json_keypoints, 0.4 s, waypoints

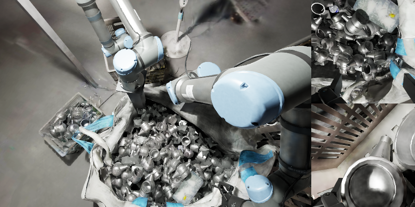R -280 -272 378, 35 34 -87, -26 -86 -44, 81. L 542 309 728, 1 -43 -90, 100 1 0, 88. Camera 368 6 1542, -28 -5 -96, -16 99 0
{"right": {"points": [-322.5, -312.3, 483.1, -267.5, -228.2, 400.5, -293.5, -314.9, 356.3]}, "left": {"points": [540.8, 361.4, 835.9, 595.6, 310.0, 728.0, 488.0, 308.8, 727.6]}}

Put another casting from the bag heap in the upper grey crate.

{"right": {"points": [-322.5, -311.6, 482.6, -265.3, -224.6, 402.2, -293.8, -316.6, 354.3]}, "left": {"points": [540.5, 361.1, 836.0, 595.3, 309.8, 728.1, 487.9, 308.6, 727.6]}}
